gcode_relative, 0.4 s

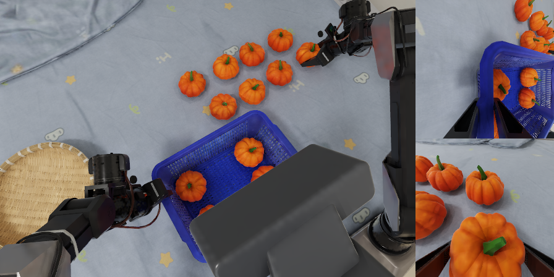R 477 -546 26, 50 19 -85, 36 -93 0, 78. L 324 72 90, -3 -54 -84, -3 -84 54, 17. Camera 176 46 747, 31 -20 -93, -54 -84 0

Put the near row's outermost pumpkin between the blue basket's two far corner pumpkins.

T1 G91 G1 X-6.7 Y-0.4 Z14.8 A0.0 B-0.1 C-0.2 S36.3
T2 G91 G1 X0.0 Y0.0 Z0.0 A0.0 B0.0 C0.0 S0.0
